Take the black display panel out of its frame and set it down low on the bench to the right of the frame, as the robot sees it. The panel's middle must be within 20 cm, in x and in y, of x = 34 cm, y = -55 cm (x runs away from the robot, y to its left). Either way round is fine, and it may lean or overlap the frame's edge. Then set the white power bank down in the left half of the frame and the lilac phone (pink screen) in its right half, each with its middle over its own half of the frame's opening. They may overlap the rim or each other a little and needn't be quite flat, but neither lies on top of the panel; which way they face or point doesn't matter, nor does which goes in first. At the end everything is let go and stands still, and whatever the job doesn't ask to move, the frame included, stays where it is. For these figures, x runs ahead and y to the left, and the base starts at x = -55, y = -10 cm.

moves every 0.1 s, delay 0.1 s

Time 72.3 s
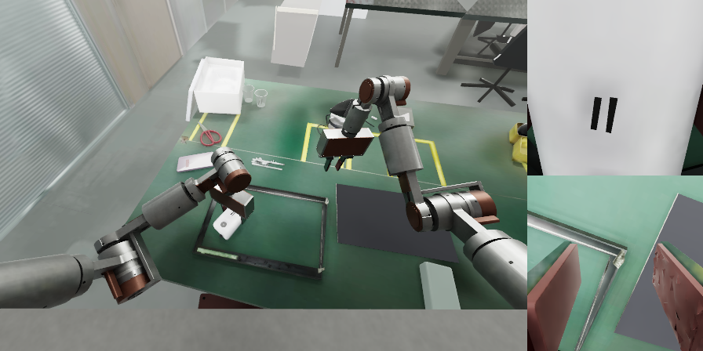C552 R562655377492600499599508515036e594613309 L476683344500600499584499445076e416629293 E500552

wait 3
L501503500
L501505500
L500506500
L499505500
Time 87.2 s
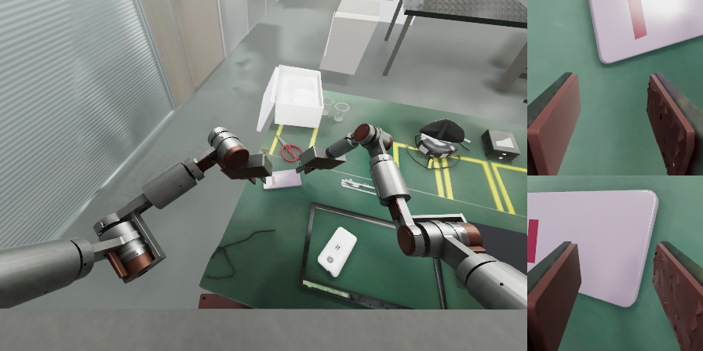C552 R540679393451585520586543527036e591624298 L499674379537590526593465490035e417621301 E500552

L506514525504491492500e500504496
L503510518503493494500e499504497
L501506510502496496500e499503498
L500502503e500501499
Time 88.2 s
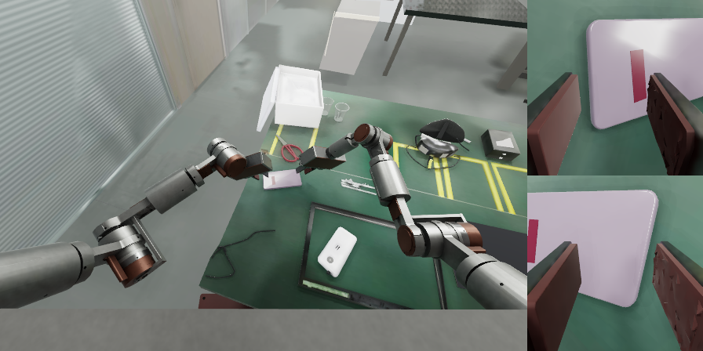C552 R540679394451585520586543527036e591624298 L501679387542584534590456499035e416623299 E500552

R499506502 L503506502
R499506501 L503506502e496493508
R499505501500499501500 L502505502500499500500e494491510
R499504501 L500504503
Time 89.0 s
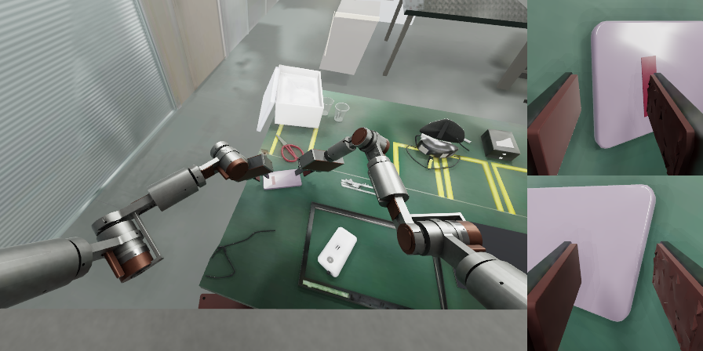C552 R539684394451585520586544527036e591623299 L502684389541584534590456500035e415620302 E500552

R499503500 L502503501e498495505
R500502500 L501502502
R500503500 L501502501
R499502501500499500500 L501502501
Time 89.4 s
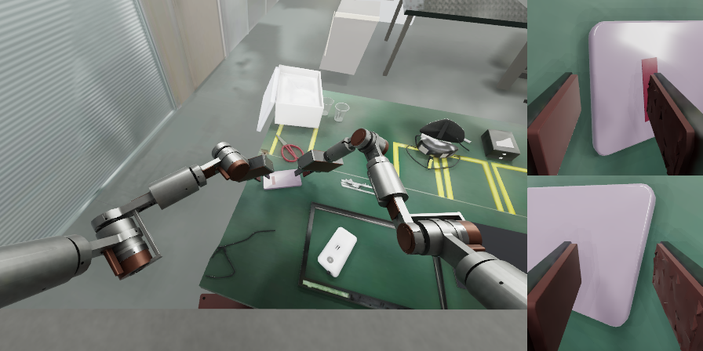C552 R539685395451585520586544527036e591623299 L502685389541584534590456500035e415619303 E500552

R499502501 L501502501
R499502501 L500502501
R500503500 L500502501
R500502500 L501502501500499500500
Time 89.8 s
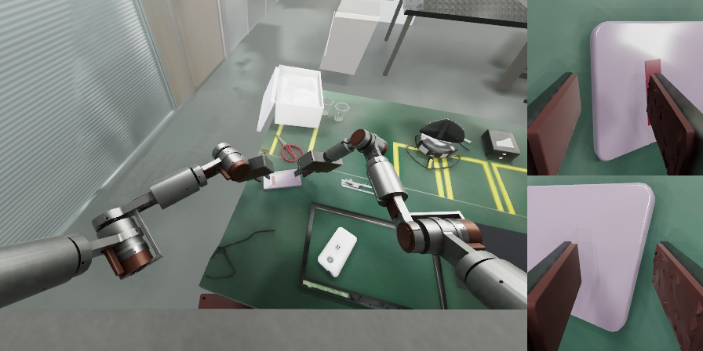C552 R539686395451585519586544528036e591623300 L502686390541585534590456500035e416619303 E500552

R500502500 L502502500
R500503501 L501502500
R499503501 L501502501
R499502500 L501502501
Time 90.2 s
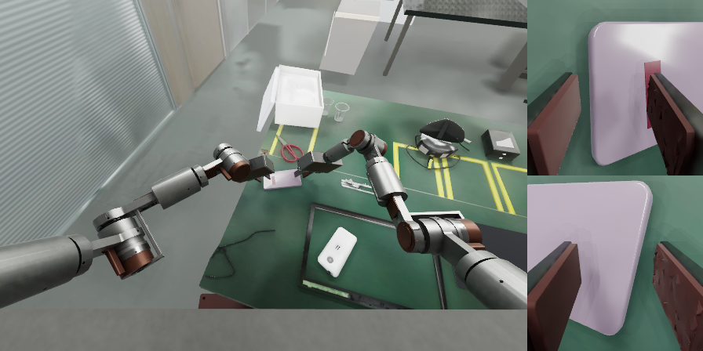C552 R539687395451585519586544528036e591622300 L503686390541584534590456501035e417619303 E500552

hold
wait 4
R500501500 L500501500
R500502500 L500502500
L500502500
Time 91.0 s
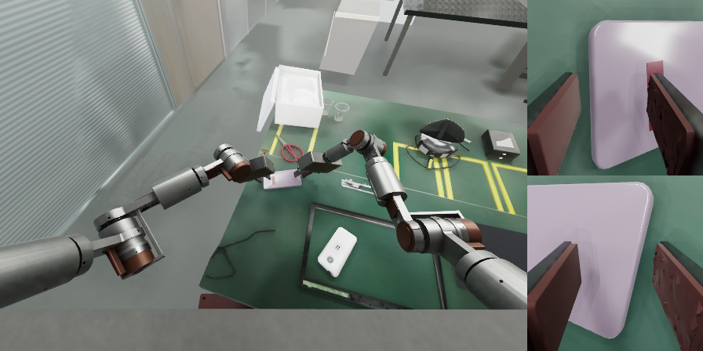C552 R539687395451585519586543528036e590622300 L503687390541584534590456501035e417619303 E500552

R500502500 L500502500
R500502500 L500502500
R500502500 L500503500
R500503500 L500502500
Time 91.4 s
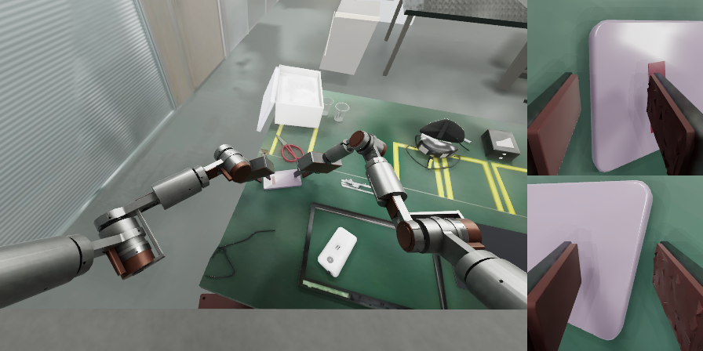C552 R539688395451585519586543528036e590622300 L503688390541584535590456501035e417619303 E500552

R500503500 L500502500
R500500500 L500500500
R500500500 L500500500
hold
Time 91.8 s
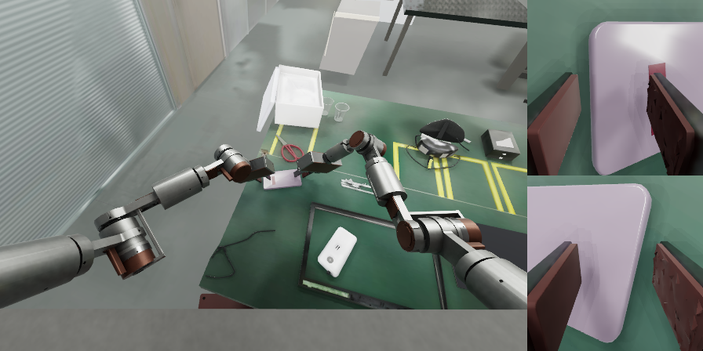C552 R539688396450585520586544528035e590622300 L503688390541584535590456501035e417618303 E500552

hold
hold
hold
L500502500
L500502500
L500500500
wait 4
R500499500
R498499500 L502500500
R496501499 L503500500
R495500499 L503500500
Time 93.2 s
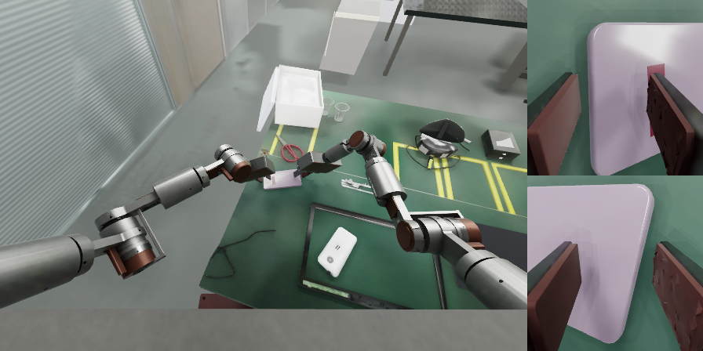C552 R538687395450584519585544528035e590622300 L504688391541584535590456501035e418618303 E500552

R494500499 L504500501
R497500500500500500495 L502500501500500500495
R499500500500500500495 L501500500500500500495
R499500500500500500495 L500500500500500500495
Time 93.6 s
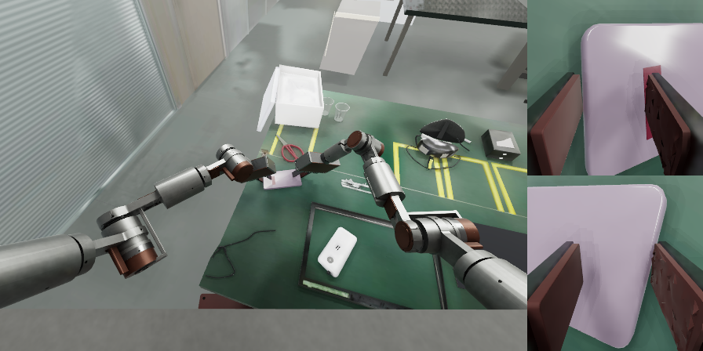C552 R537687395451585520586543529033e589622300 L504688391541585535590457501032e419618304 E500552

R500500500500500500495 L501500500500500500495
R499499500500500500495 L501500500500500500495
R499499500500500500507 L500500500500500500495
L501500500500500499495
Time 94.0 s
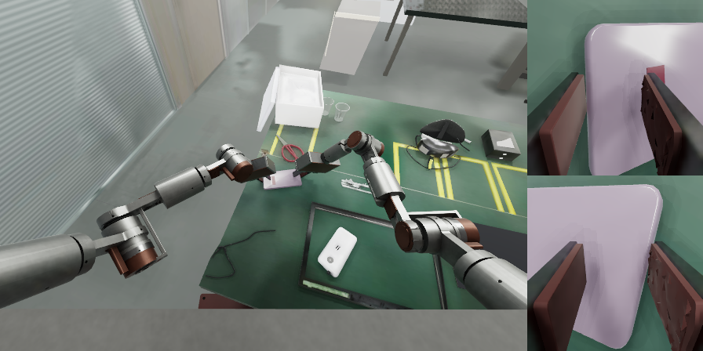C552 R537688396451585520586543528030e589622300 L504688391540585535590457501028e419618304 E500552

L501500500500500499495
L501500500500500500495
L501500500500500500495
L501500500500500500507
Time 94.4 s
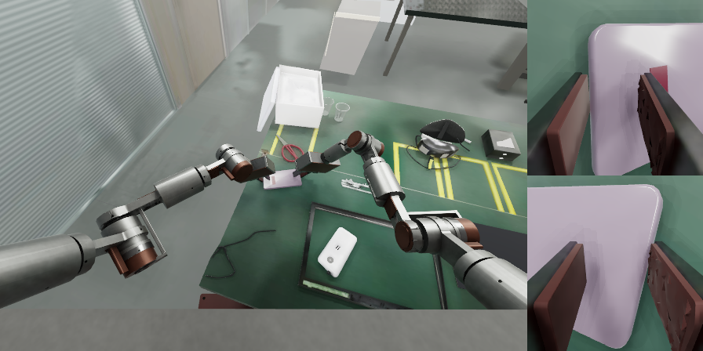C552 R537688396451585520586543528030e589622300 L504688391540585535590457501025e419618304 E500552

hold
hold
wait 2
R499498500 L501497500
R499495500 L501495500
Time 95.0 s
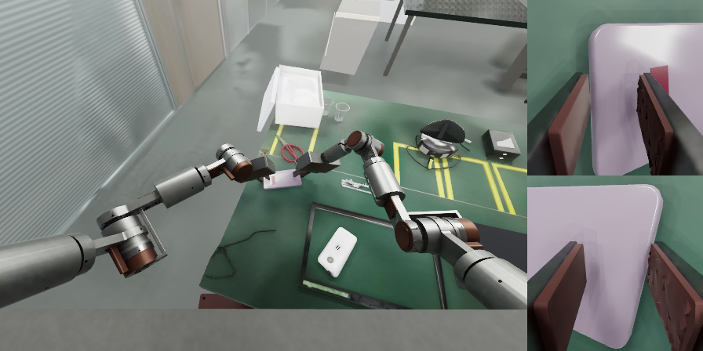C552 R537688396451585520586543528030e589622300 L504688391540585534590457501024e419617304 E500552

R499488499 L502488500
R499482499 L501482500
R499481500 L501480500
R499481500 L501481500
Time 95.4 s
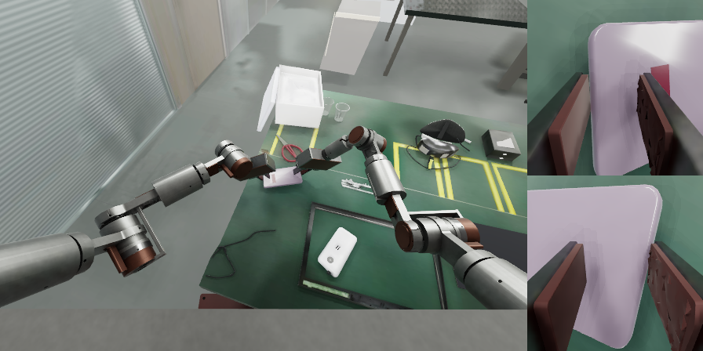C552 R537682395451585520586543528030e589622300 L504684390540585534591457501024e418617304 E500552

R499489500 L502489500
R499497500 L501497500
hold
hold
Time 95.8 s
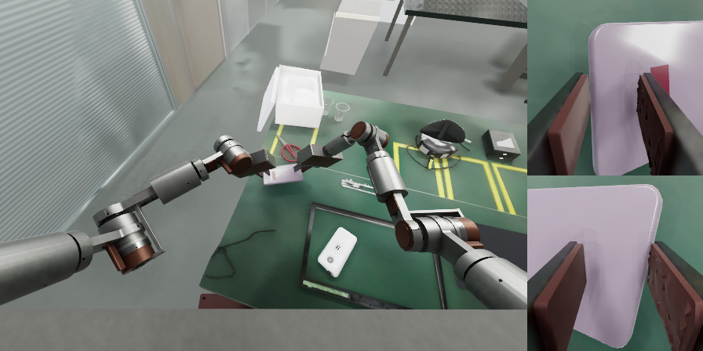C552 R537678395451585520586543528030e590622300 L504680390540585534590457501024e417616305 E500552

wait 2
B496499494
B492497488
B487494483
B484492481
B483490479
L502499500 B482490479
B482489479
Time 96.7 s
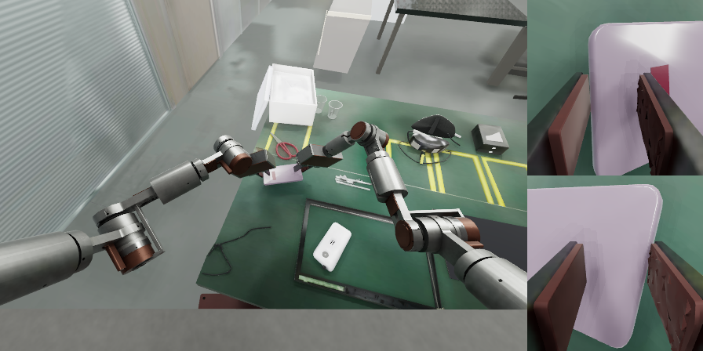C552 R537678395451585520586543528030e590622300 L504680390540585534590457501024e417616305 E500552

B482490479
B482489478
B482490478
B483490478
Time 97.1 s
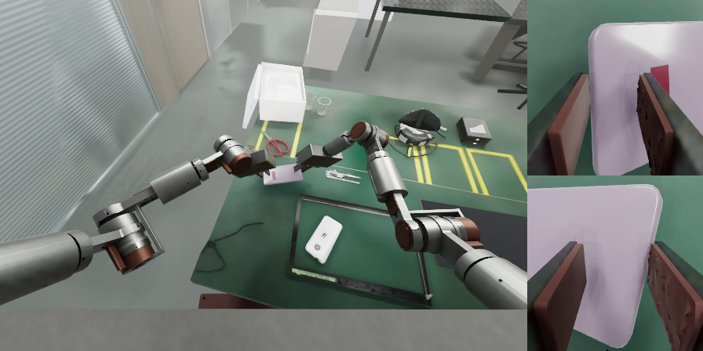C552 R537678395451585520586543528030e589622300 L504680391540585534590457501024e417616305 E500552

B483490478
B483490478
B482489478
B482489478
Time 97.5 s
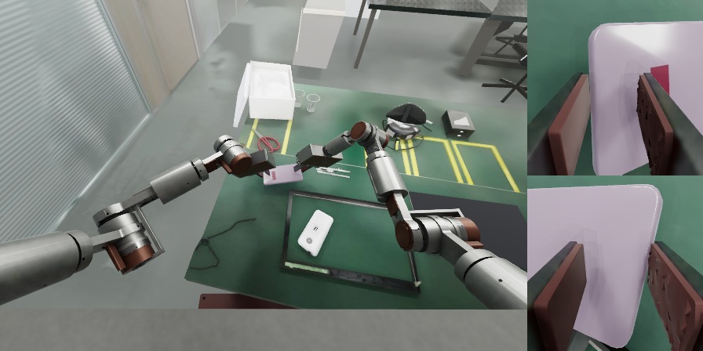C552 R537678395451585520586543528030e590622300 L504680391540585534590457501024e417616305 E500552

B482489478
B482489478
B482489479
B483490479
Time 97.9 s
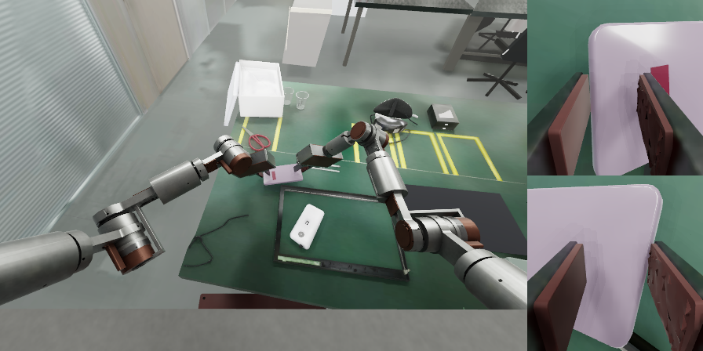C552 R537678395451585520586543528030e589622300 L504680391540585534590457501024e417616305 E500552

B483490478
B483490478
B483489478
B482489478
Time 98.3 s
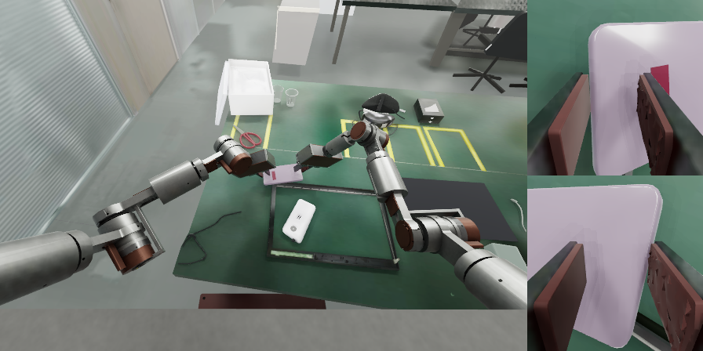C552 R537678395451585520586543528030e590622300 L504680391540585534590457501024e417616305 E500552

B482489478
B482489478
B482489479
B483489478
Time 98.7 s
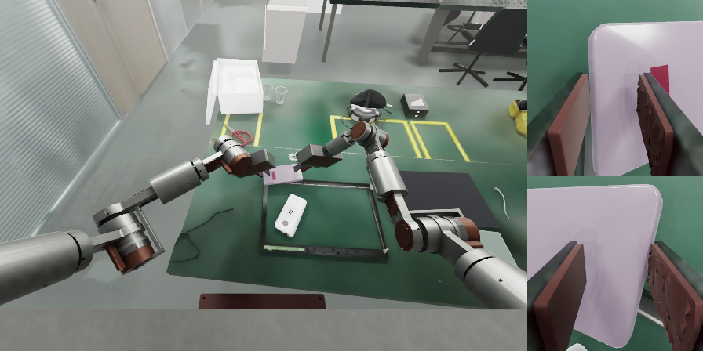C552 R537678395451585520586543528030e590622300 L504680391540585534590457501024e417616305 E500552

B483489478
B483490478
B483490478
B482490478
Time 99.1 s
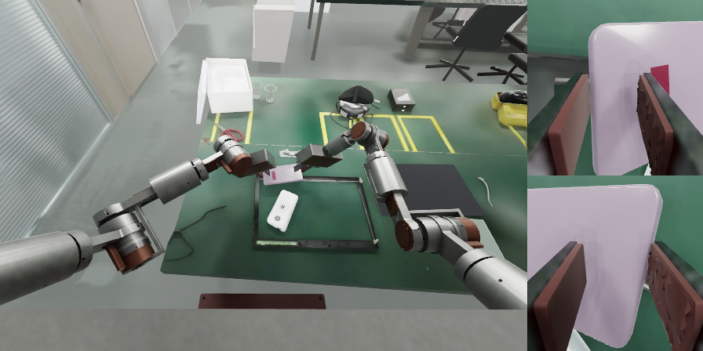C552 R537678395451585520586543528030e590622300 L504680391540585534590457501024e417616305 E500552

B482489479
B482489478
B483489478
B483489478
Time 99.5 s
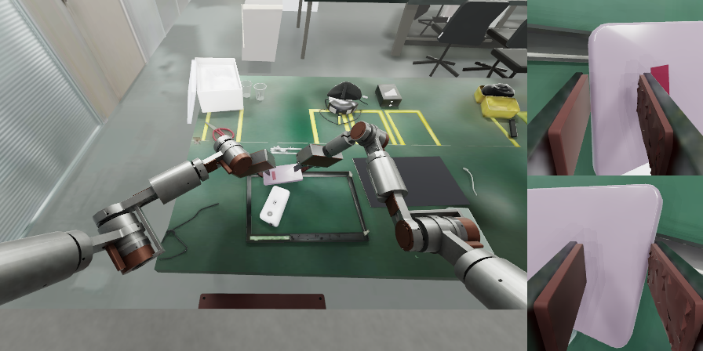C552 R537678395451585520586543528030e590622300 L504680391540585534590457501024e417616305 E500552

B483489478
B483489478
B483489479
B483489479
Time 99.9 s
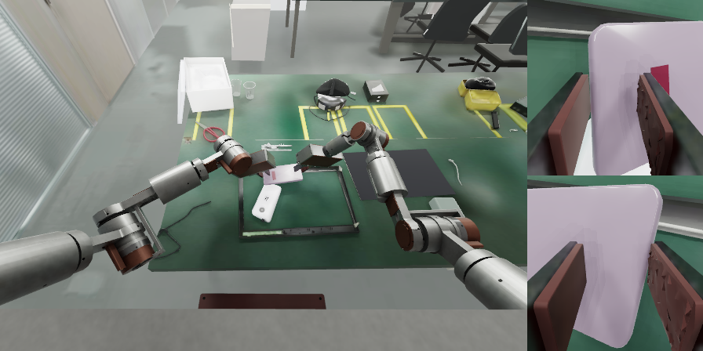C552 R537678395451585520586543528030e590622300 L504680391540585534590457501024e417616305 E500552

B483489478
B482489478
B482489478
B482489478
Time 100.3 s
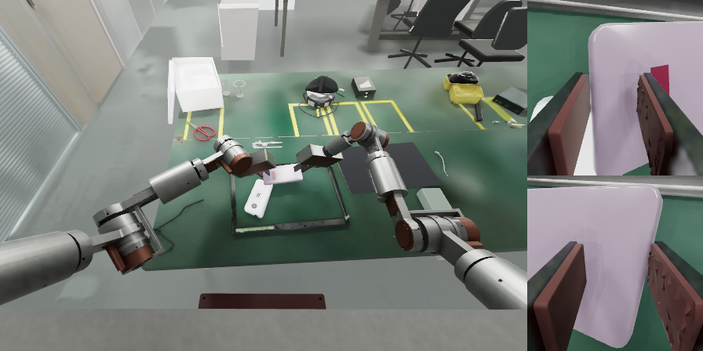C552 R537678395451585520586543528030e590622300 L504680391540585534590457501024e417616305 E500552

B483489478
B483489478
B483489478
B483489478
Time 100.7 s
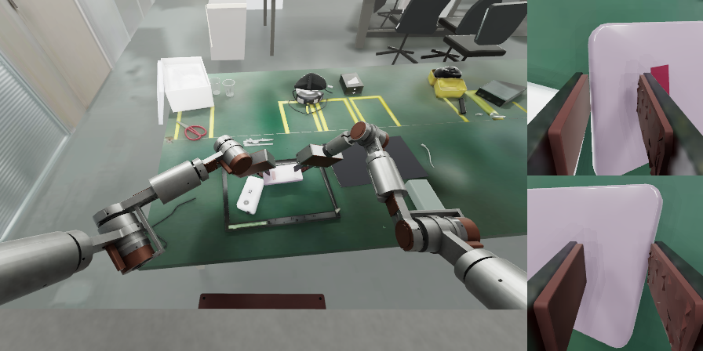C552 R537678395451585520586543528030e590622300 L504680391540585534590457501024e417616305 E500552

B483489478
B483489479
B487492484
B491494490
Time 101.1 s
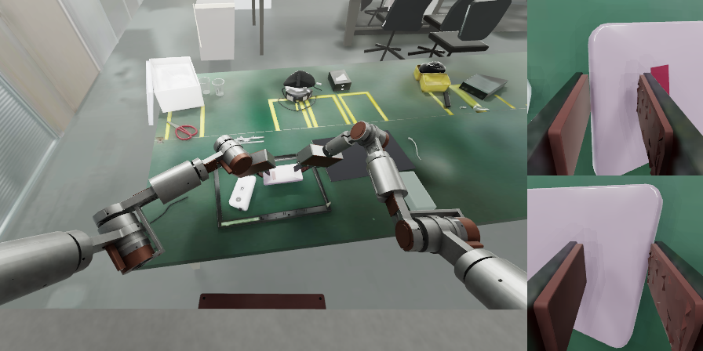C552 R537678395451585520586543528030e589622301 L504680391540585534590457501024e417616305 E500552

B495496495
hold
hold
hold
